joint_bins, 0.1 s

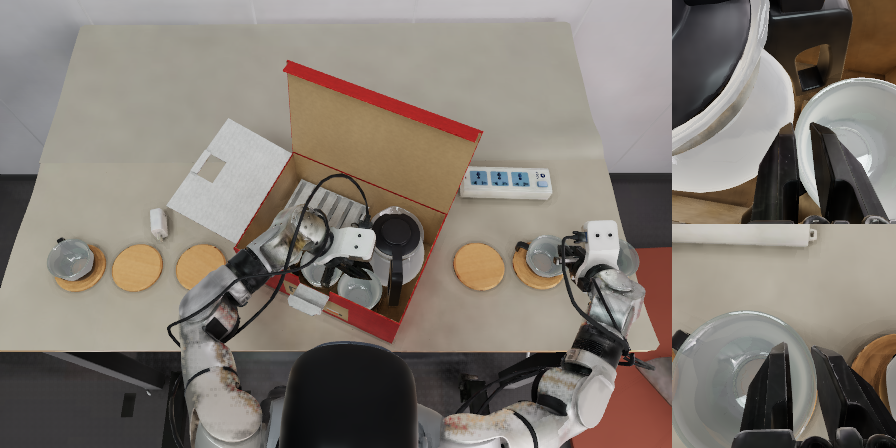R joints -35 -58 -1 45 24 33 43, 359 -377 57, 74 9 -67, 11 -99 -1, 12. L joints -64 35 -53 18 -24 23 -69, 288 -24 66, -17 -69 -71, -97 23 1, 9. Camera -6 5 876, 43 4 -90, 6 -100 -1

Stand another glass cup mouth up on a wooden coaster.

128 128 128 127 128 129 128 68 127 128 128 127 128 129 128 0
